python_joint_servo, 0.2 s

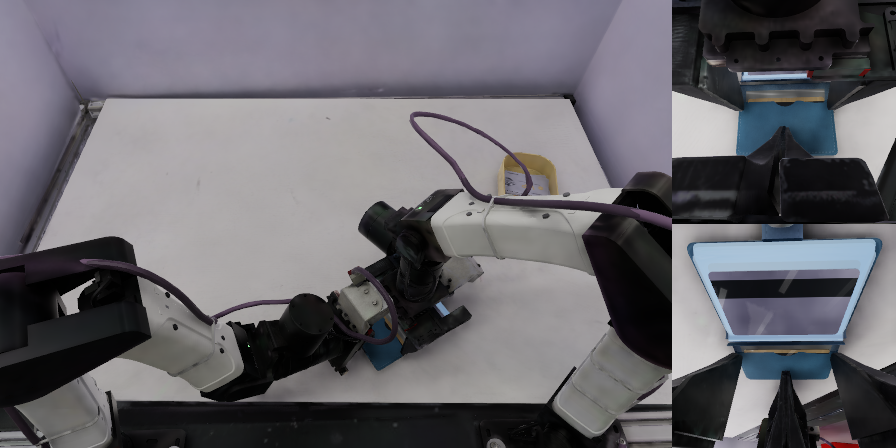R joints 42 97 55 -48 2 103, 187 -96 17, 2 -2 -100, -87 -49 -1, 91. L joints -68 100 28 47 -7 -4, 167 -59 23, 45 -78 -44, -86 -50 1, 0. Camera -123 2 705, 59 -2 -80, -3 -100 0
right.servo_j([0.733, 1.687, 0.954, -0.846, 0.035, 1.799])
right.gripper.move(0.091)
left.servo_j([-1.195, 1.754, 0.483, 0.818, -0.131, -0.076])
left.gripper.move(0.000)

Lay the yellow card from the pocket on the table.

right.servo_j([0.722, 1.685, 0.938, -0.831, 0.029, 1.785])
left.servo_j([-1.203, 1.747, 0.447, 0.781, -0.137, -0.082])
